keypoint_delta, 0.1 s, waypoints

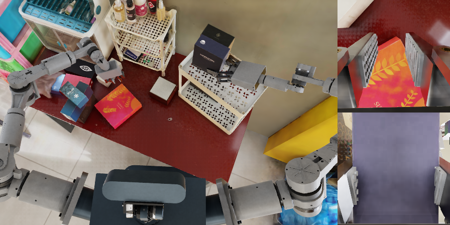R 182 963 537, -78 40 49, -53 1 -85, 46. L -262 1241 609, 6 99 16, 96 -10 25, 28. Camera 1334, 0 94 33, 100 0 0

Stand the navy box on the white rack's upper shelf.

R501526502477500463525499540 L499500500504500502495500500
